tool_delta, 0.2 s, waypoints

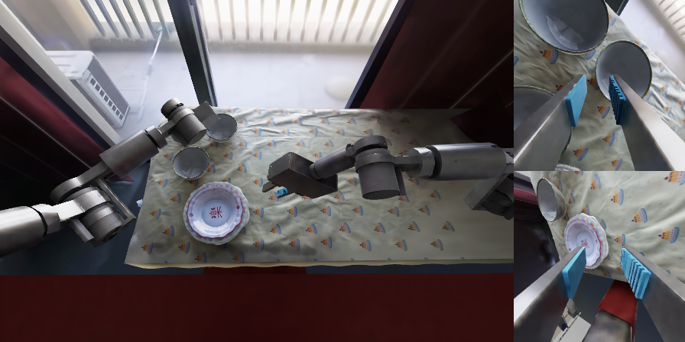R 52 580 243, -50 86 8, 85 51 -14, 40. L -186 646 505, 1 88 48, 82 -28 50, 26. Base. Head 0 62. Camera 767, 1 89 47, 100 -1 0

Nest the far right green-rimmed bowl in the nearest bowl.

R500500500500500500501 L497495520500499499501 B500500500 E500499
